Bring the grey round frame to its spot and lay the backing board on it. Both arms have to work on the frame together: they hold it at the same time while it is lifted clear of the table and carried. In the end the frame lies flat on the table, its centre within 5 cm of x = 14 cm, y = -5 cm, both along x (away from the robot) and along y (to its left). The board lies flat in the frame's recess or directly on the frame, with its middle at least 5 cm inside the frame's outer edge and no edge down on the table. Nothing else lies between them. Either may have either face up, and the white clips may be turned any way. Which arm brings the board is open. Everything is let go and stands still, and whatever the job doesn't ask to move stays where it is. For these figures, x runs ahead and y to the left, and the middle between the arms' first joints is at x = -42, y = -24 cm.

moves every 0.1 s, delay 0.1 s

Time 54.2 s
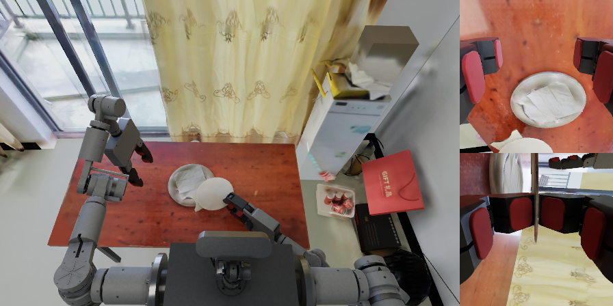C557 R504798382425515565487401507002e639783265 L408796414514599498524499597106e391716356

R491501509498497498499e486507508
R491503509498497498499
R490501510499497499499
R490501510499496499499
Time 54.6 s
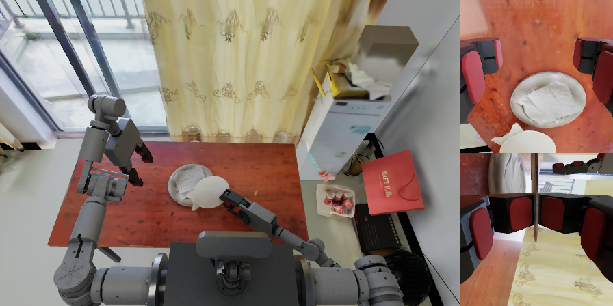C557 R500798386423518561484402509002e635786271 L408796414514599498524499597106e391716356

R490501510498496498499
R490501510498496498499e491503521
R490502510498496498499
R490501510498496499499
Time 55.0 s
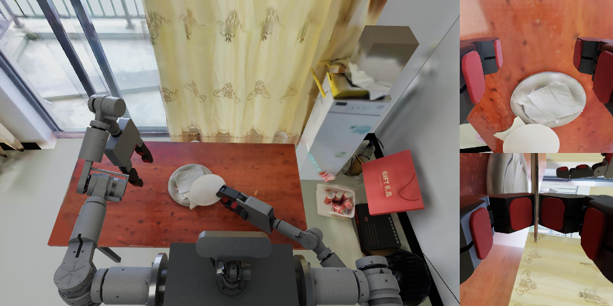C557 R496800390420522555481403511002e632787280 L408796414514599498524499597106e391716356

R491500510499497499499
R491502509499497499499
R490503509498497498499
R490502510498497498499
